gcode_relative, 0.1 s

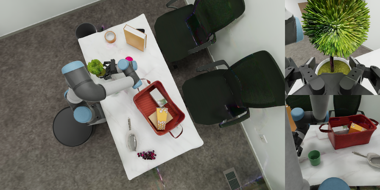R 227 265 106, -91 33 -26, 37 91 -16, 84. Camera 383 -184 1508, 5 10 -99, 90 -43 0

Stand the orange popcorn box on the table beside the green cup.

G91 G1 X7.5 Y-2.6 Z4.3 A0.0 B0.0 C0.0 S84.9
